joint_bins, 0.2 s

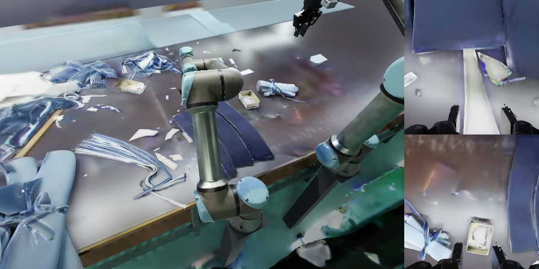R joints 85 -97 68 -70 -90 -4, 441 -200 527, 14 0 -99, 1 100 0, 32. L joints 74 -44 62 -109 -90 -29, 786 214 71, 0 0 -100, -24 97 0, 44. Camera -227 612 888, 61 -30 -74, -44 -90 0

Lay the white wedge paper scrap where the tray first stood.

128 128 128 128 128 128 93 128 133 135 116 128 128 130
